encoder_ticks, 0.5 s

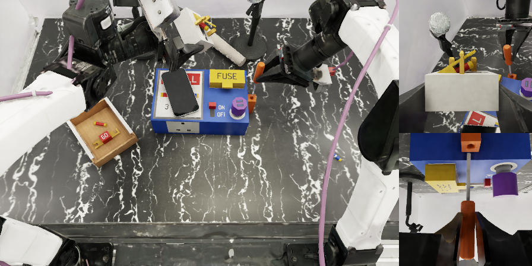R joints 3 122 110 -76 -33 96, 414 -157 161, -2 55 -84, -100 2 4, 17. L joints -23 94 72 18 40 21, 417 18 307, 44 -90 -4, -86 -41 -32, 72. Camera -2 1 717, 42 0 -91, 0 -100 0
2085,3442,3303,1180,1667,3146,17,1781,3114,2863,2252,2503,2286,72

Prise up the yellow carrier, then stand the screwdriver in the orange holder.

2084,3479,3305,1175,1666,3139,0,1781,3114,2863,2252,2503,2286,31
